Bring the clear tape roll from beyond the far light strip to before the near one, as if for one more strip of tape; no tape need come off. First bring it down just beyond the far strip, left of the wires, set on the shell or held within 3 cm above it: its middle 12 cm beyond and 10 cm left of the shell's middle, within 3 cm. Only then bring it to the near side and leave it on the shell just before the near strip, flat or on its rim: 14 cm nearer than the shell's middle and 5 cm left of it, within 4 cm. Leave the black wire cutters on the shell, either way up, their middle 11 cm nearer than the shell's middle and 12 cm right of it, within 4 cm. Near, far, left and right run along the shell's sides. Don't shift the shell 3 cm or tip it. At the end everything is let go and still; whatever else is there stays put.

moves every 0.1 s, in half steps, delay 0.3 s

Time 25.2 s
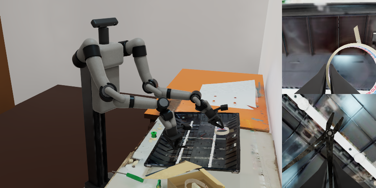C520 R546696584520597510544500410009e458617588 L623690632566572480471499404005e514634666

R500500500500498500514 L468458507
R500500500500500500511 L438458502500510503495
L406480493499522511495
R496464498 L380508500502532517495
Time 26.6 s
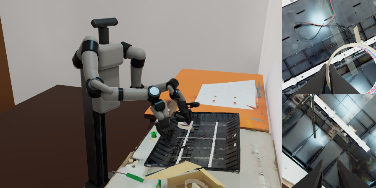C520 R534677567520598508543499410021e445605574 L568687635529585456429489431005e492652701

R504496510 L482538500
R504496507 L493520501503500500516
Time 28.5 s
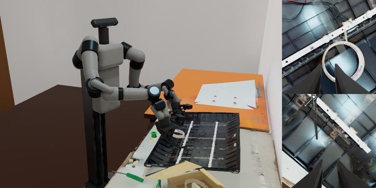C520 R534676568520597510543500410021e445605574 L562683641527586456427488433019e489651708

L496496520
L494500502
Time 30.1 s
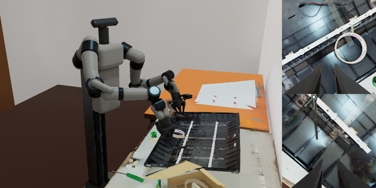C520 R534676568520597510544500410021e445605574 L562677649526586455427488433019e491649716

hold
hold
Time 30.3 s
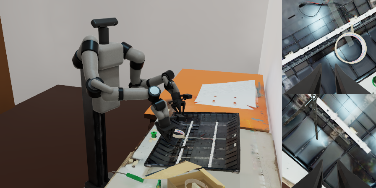C520 R534676568520597510544500410021e445605574 L562677649526586455427488433019e491649716

hold
hold
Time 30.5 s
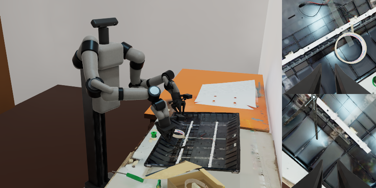C520 R534676568520597510544500410021e445605574 L562677649526586455427488433019e491649716

done
